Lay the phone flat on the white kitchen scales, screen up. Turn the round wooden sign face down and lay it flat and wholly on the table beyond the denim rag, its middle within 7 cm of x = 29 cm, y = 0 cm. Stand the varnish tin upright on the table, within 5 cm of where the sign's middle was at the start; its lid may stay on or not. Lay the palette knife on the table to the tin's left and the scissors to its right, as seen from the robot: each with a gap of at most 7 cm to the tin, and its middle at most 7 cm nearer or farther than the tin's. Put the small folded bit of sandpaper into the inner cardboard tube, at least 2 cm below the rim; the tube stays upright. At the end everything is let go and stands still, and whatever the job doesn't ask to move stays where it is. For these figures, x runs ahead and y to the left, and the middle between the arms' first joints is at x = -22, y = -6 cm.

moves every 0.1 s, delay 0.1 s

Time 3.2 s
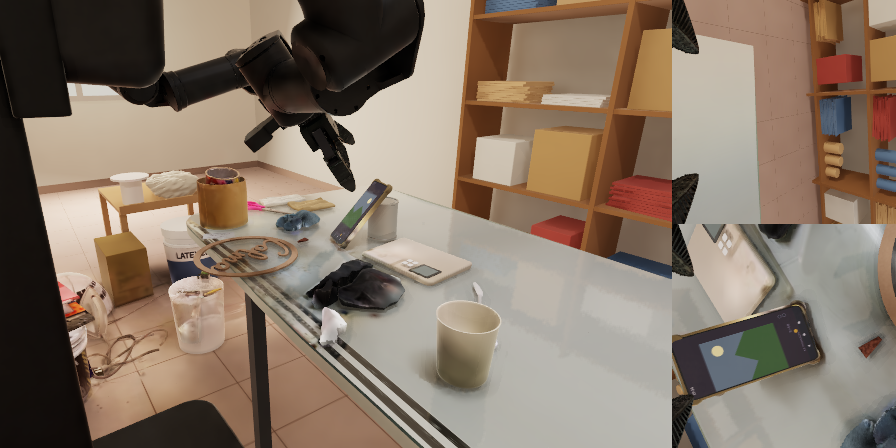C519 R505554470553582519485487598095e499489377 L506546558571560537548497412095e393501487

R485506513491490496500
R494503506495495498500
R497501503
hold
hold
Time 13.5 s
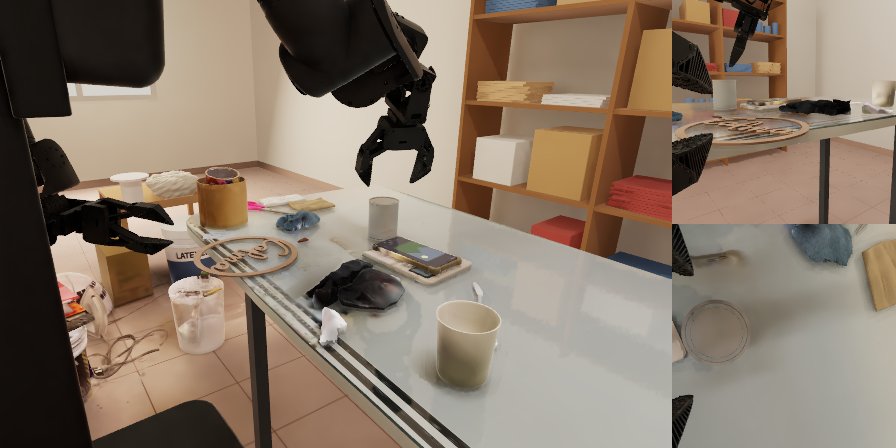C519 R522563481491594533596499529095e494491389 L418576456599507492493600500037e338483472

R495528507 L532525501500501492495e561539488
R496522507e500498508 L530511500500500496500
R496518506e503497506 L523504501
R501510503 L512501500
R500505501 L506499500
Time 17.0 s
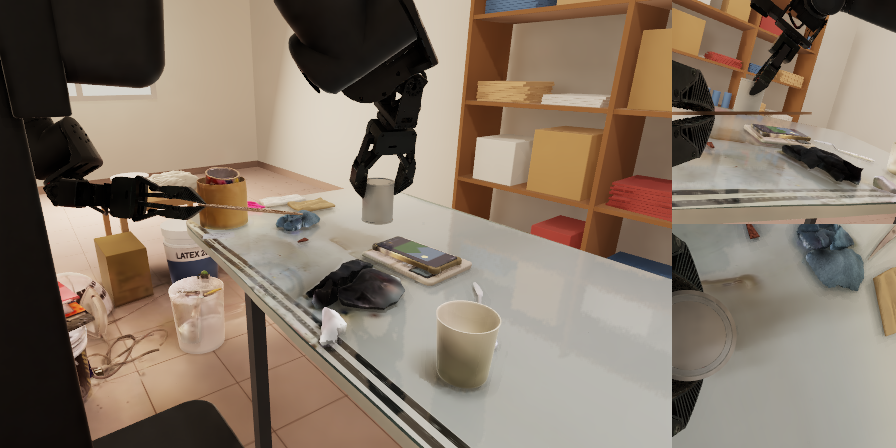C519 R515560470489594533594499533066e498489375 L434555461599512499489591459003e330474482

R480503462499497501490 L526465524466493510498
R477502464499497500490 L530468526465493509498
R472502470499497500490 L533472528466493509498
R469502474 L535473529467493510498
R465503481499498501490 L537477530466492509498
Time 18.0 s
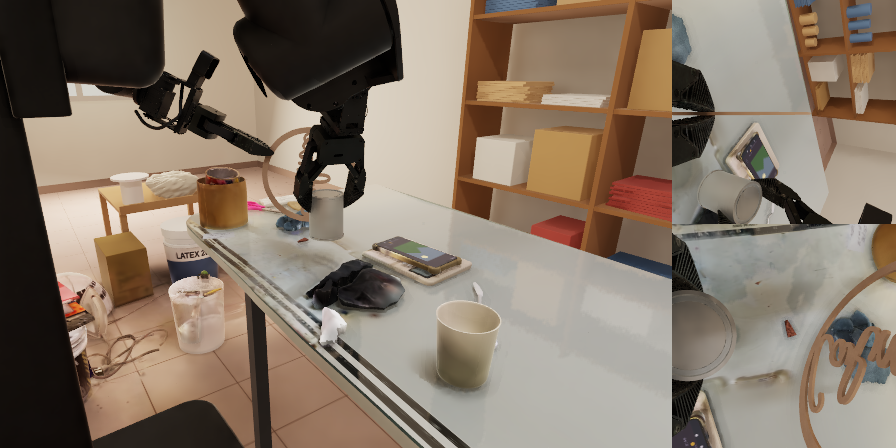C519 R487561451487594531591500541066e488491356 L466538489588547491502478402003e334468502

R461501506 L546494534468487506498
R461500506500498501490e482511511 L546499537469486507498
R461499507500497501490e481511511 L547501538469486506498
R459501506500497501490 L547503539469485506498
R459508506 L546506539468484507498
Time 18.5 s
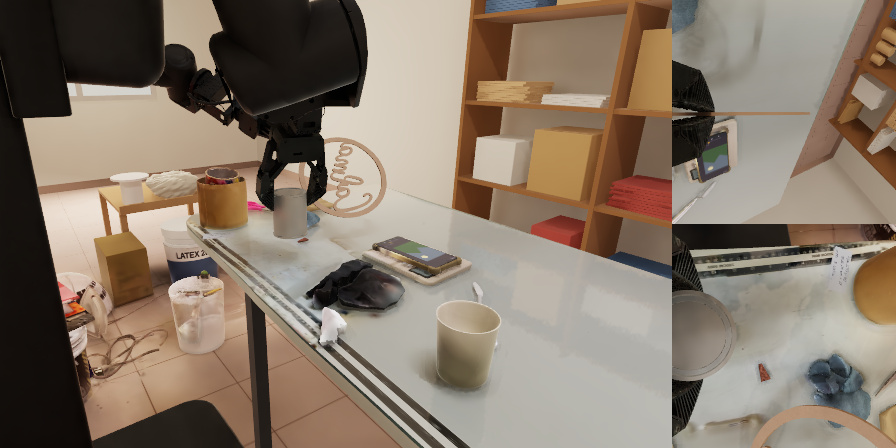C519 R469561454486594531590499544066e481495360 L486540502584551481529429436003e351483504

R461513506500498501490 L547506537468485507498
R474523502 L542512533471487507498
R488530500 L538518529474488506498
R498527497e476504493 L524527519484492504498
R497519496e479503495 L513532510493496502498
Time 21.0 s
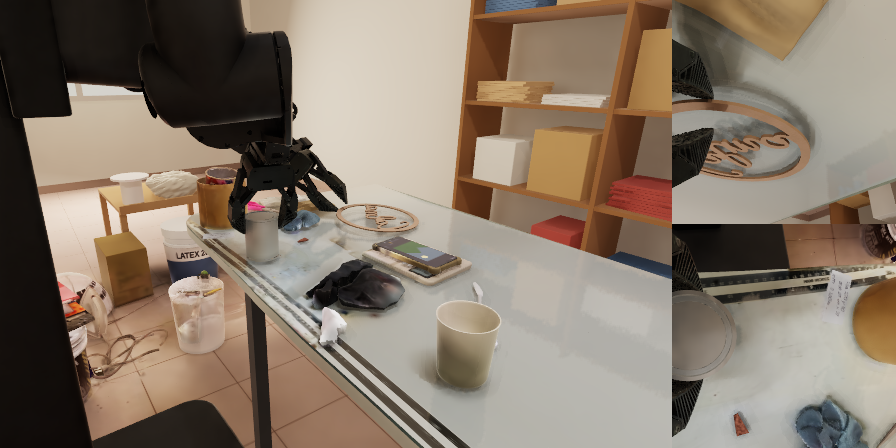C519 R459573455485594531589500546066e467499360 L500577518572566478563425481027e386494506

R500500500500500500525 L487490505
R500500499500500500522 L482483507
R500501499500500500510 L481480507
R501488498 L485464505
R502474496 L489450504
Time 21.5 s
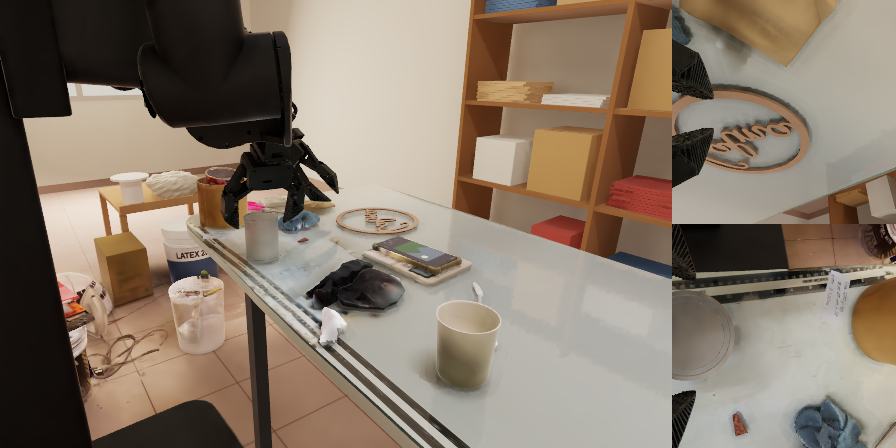C519 R459571455484594530589500545090e468499360 L493567520571567478564425481027e378493506

R508456494 L491451492504503503500
R513445491500501500500e527495505 L488463481508506508500
R538464481499505499492e519492490 L491483472509507510500
R555490472497508499492 L493499473509506510500
R569504461495511499487 L491510464510508514500
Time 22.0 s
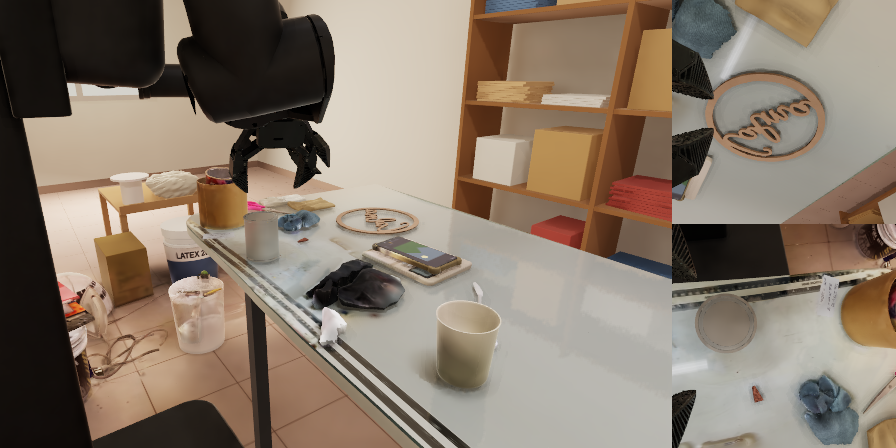C519 R472554447486595529592502540086e476496357 L488554512559579482572439467027e372493504

R569505461495512499490e501488470 L490512458511510517500
R568505459495513498487e497490474 L495507461510510514500
R563506457494512499491 L497504468508509511500
R552504463495510500490 L494507467508509514505
R545502469496508499494 L492511461509511517505
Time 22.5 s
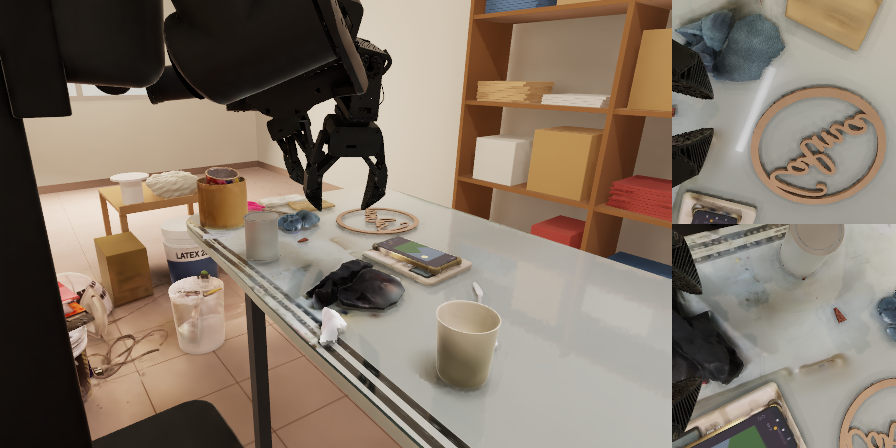C519 R503556429492597524598503521069e479491345 L482560495531595490579469447028e381496501

R537502472497507499492e497495490 L493515454508513519505
R536501472497507499494e496496491 L491518454508514520500e544494511
R541504465497510500489 L494514463506511515500e539483530
R550506458496511499491 L494511481507509511500
R557508451495512498486 L497506495505505505500
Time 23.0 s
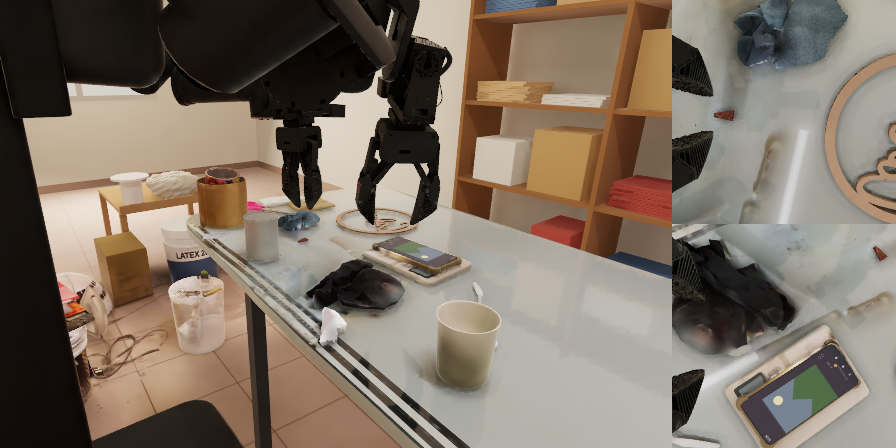C519 R523557414496598520600503507057e480487340 L478567475501600498572498431032e397494504

R555509451496512498489 L500502501502502501500
R551510453496512498486 L500501503e505491514
R546511455496511499490 Le506489516
R535508467497508499490 L500499503
R526505476498506499494 L501499501
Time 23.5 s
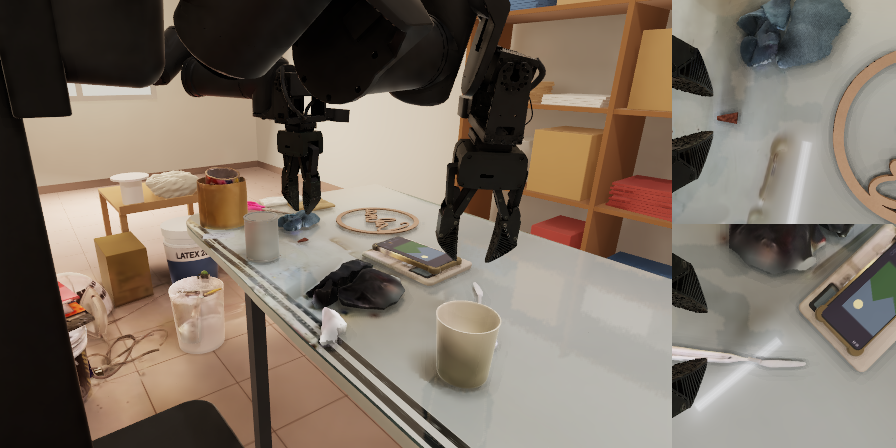C519 R547562393501599514599500489040e482485338 L477567476500600500571500430032e401490510

R512503489
R505501495 Le505493508
Le505493508
L500500502
hold
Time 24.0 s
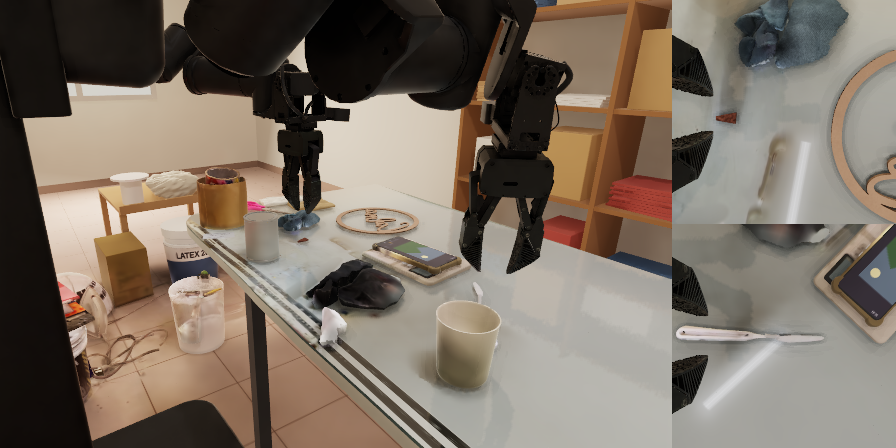C519 R550562391501599514599500487037e483484338 L478567476500600500571500430032e402489511

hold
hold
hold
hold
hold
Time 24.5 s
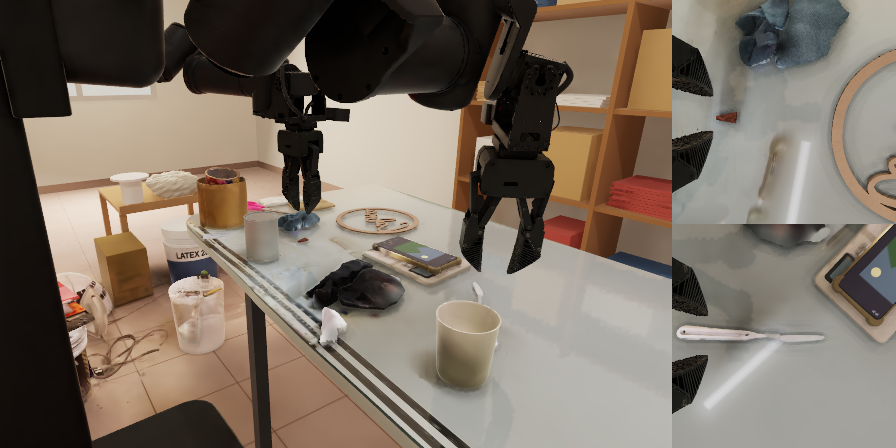C519 R550563391502599514599500487037e483485339 L478567475500600500571500430032e402489511

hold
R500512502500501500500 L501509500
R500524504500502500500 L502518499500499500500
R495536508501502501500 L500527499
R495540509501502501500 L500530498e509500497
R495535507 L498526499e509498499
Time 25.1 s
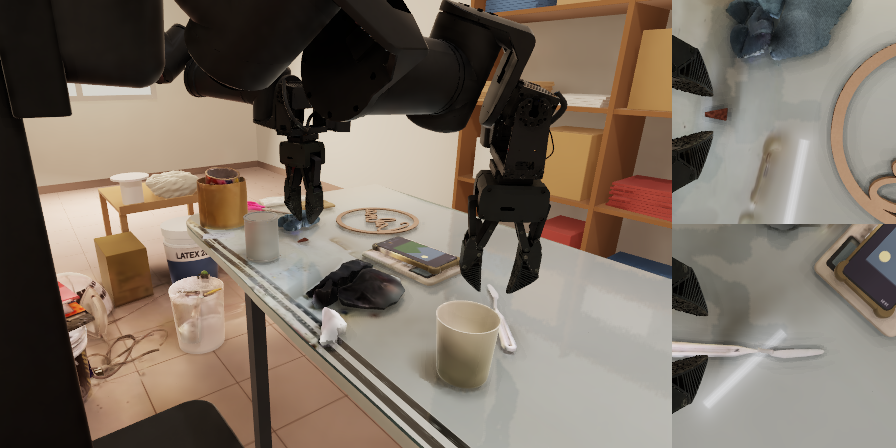C519 R550575392503599514599499484037e482488342 L478576475501600499572499431032e403489510

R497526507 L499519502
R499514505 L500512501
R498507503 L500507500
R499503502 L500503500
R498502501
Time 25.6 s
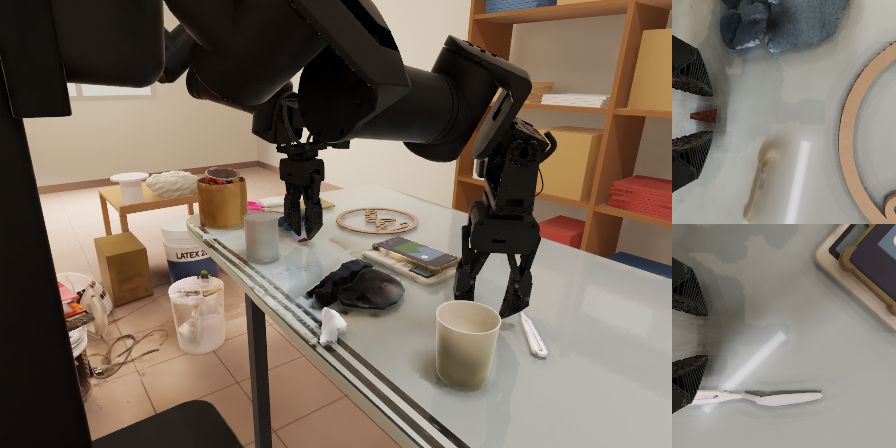C519 R550582393502599514599500484037e481490347 L478582475500600499572499431032e405489510

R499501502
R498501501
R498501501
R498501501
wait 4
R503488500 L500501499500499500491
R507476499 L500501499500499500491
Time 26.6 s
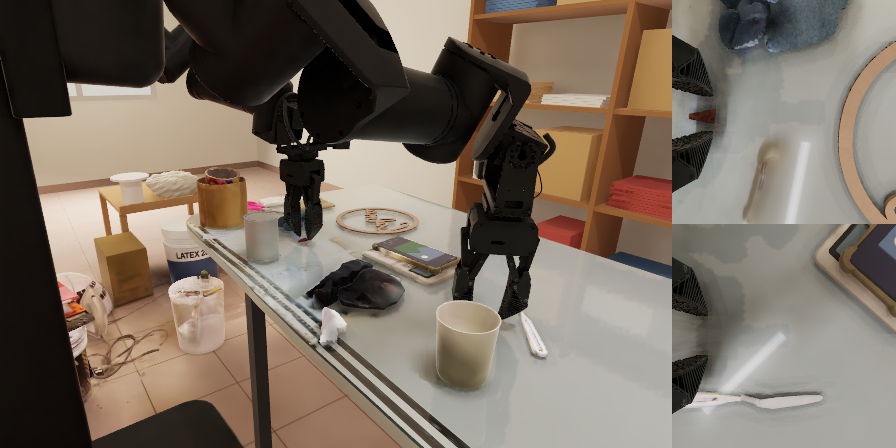C519 R549581394501599514599501484037e482490347 L478582475500600500572500431031e405489510

R521477494 L500501500500500500469
R531484490 L500501500500500500473
R534497489 L499501500500500501481
R533507490499500499500 L497502500500500501489e504495505
R520515493 L497502501500500501489e503495506
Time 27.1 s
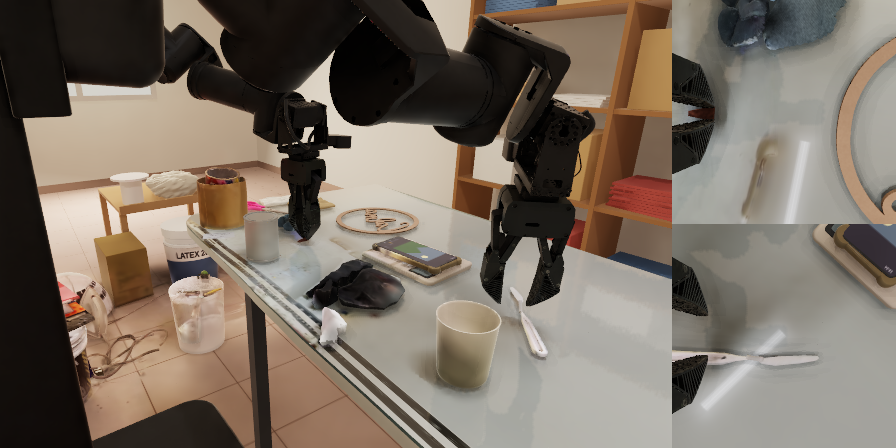C519 R561577391502599514599500485037e488488347 L479581475500600499572499431012e405489510

R510518497 L497502502501500500489
R502514500 L495488502
R500507500 L493474503
L497467501
L500468501e499487516
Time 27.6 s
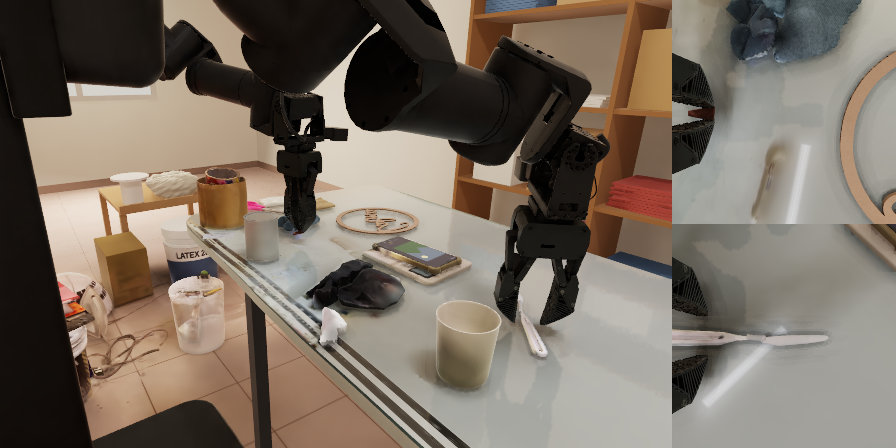C519 R563582390502599513599500485037e490488351 L476574475500600501572501430012e404487513

L501481501e502489513
L502492503
hold
hold
hold
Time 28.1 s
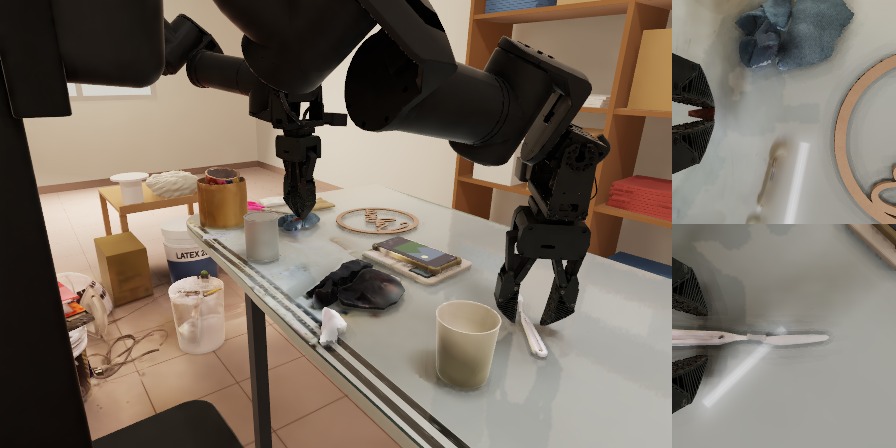C519 R564582390502599513599500485037e490488351 L477570476500600500572500431012e404484516

hold
hold
hold
R500500500500500500464 L495491506502501499490
R500500500500500500464 L490482511503501499490
R500500500500500500473 L482468520506502497490
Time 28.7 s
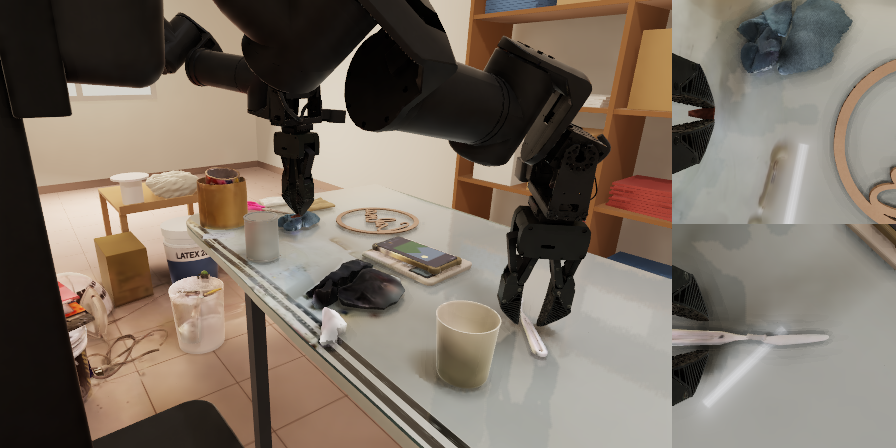C519 R564582390502599513599500484013e490488351 L474566478501600503571501430012e400482519

R499500500500499500488 L478457526509503495490e475476529
R499500500500499500488 L471460530510504494490e469471530
R500500500500500500488 L467466531512505494490
R498486504 L467481525510504495490
R496472507 L470491516507503496490
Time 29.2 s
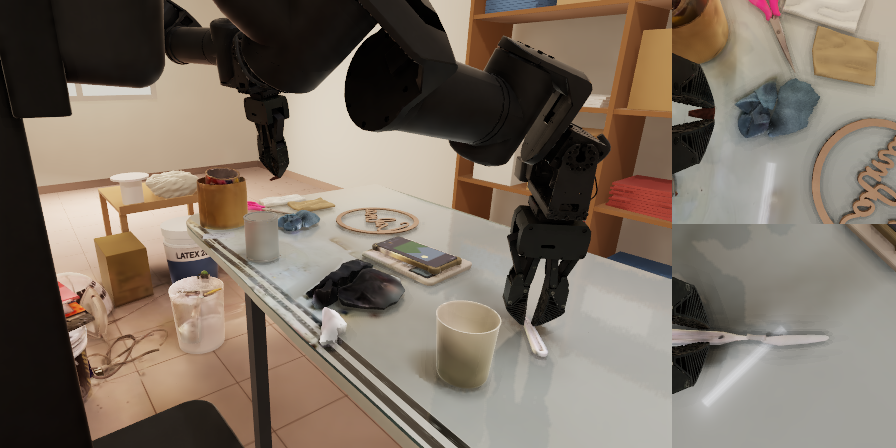C519 R563580390502599513599501484013e491488350 L460549492511597521568508427011e386472530

R499467509 L465493514509503497490
R499470507 L461489514511504496490e467480508
R500483504 L463486508510504497490
R501494501 L469483505509504497490
L470483509509504497490
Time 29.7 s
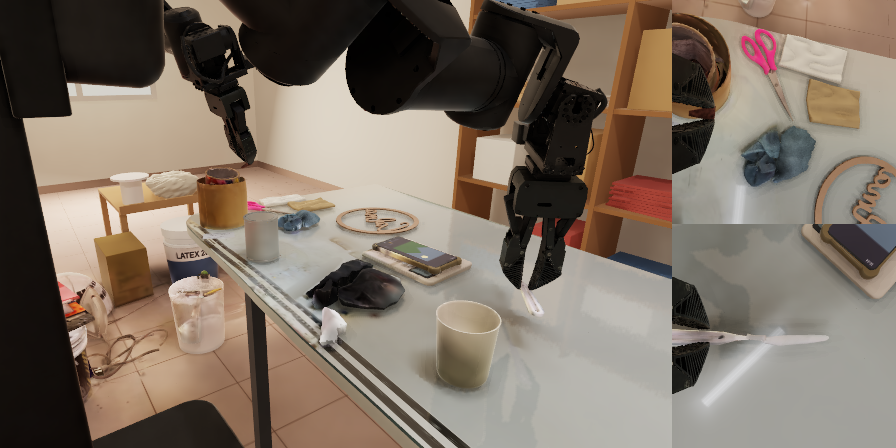C519 R562570393502599514599500485013e491486347 L444543498519591536564516425011e373461534

L464486513508503498490e482470509
L467495513505501500490e477479503
L475502511
L488503506
L496501502
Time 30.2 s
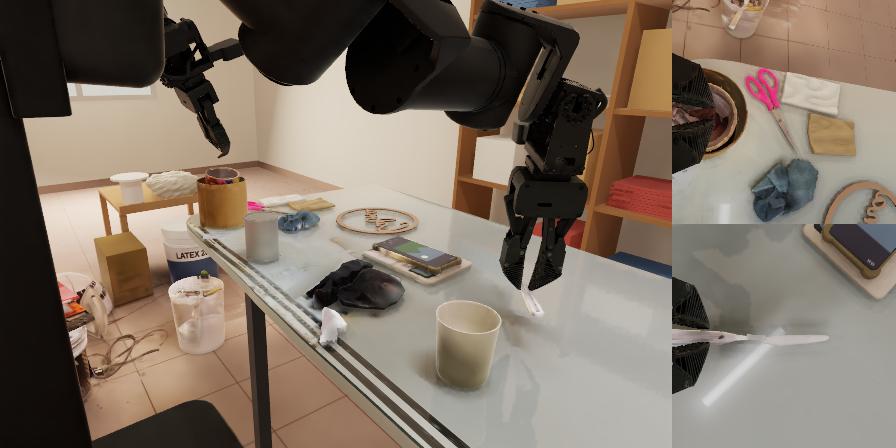C519 R562569393502599514599500485013e491486347 L431541504521588542563521425011e367451537

hold
hold
R492496510500495500490 L503511502
R485493520500490500490 L505521504
R473489535500483500490 L505527507
R466485543500478500490 L504527506
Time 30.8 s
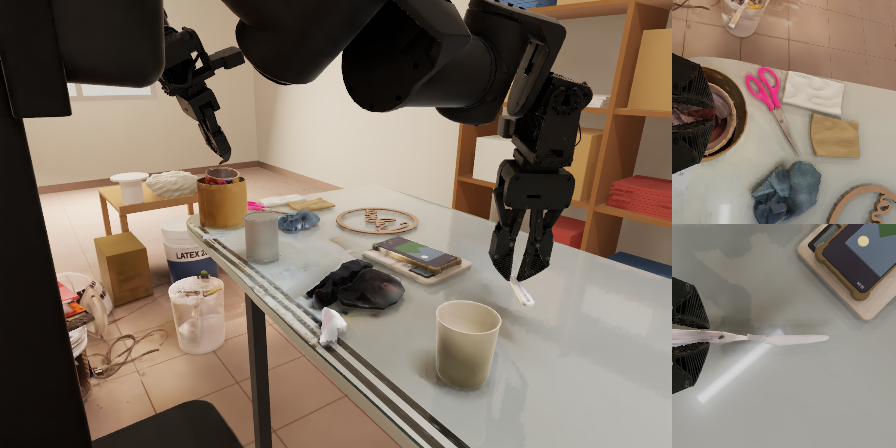C519 R557567400501599513600500497013e491486347 L432547505522588542563520425011e367452537

R459482552501474500490 L502522505
R458481555501472500490 L501518504
R456483557500470500490 L501511502
R456486557500468500490 L501504501
R455488557501466500490 L501501500500500500514
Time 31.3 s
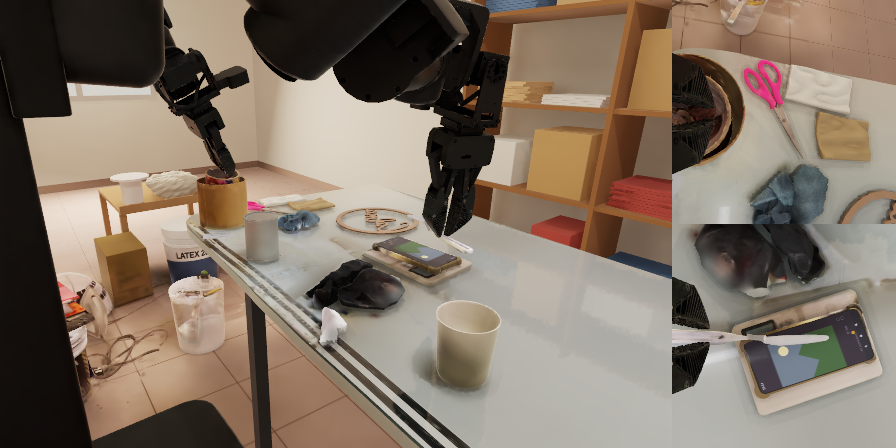C519 R534559426493599511589501547013e494485351 L433554507521588542563521425011e370455537

R454489557501466499490 L500501500500500500507
R453492557501465499490 L500501500500500500505
R452494558501463500490e519499538
R454495557501463500490e520497544 L500492498
R455495556501462499490 L499482495
